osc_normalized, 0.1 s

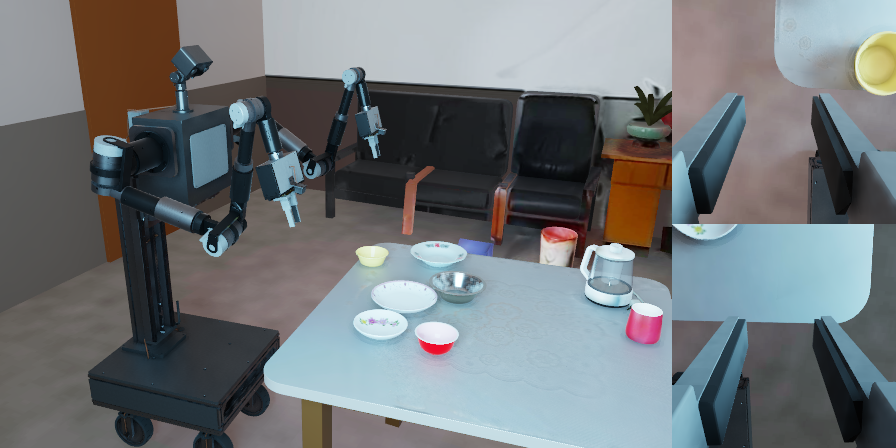R 624 -393 356, 27 -1 -96, -1 -100 0, 26. L 623 388 352, 26 -1 -97, 0 -100 1, 27. Base. Head 0 46. Camera 1201 -1729 874, -31 89 -34, 94 33 0

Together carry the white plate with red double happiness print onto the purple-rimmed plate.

[0.000, 0.000, 0.000, 0.000, 0.000, 0.000, 0.36, 0.000, 0.000, 0.000, 0.000, 0.000, 0.000, 0.37, 0.031, 0.003, 0.000, 0.000, 0.000]
